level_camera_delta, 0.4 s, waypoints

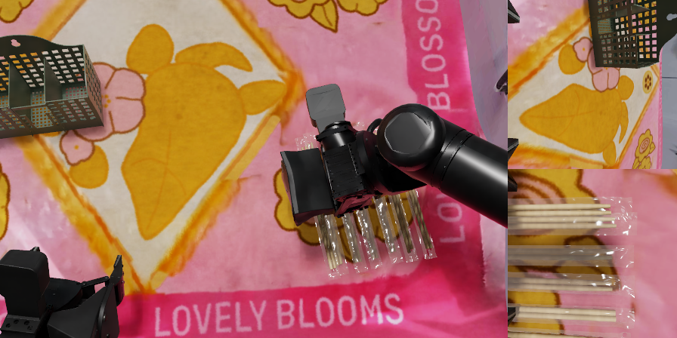R 133 955 238, 10 99 2, 97 -10 21, 100. L -235 859 142, 10 61 79, 99 -3 -11, 105. Camera 952, 0 96 29, 100 0 0

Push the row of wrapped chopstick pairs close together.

R530500505500500499499
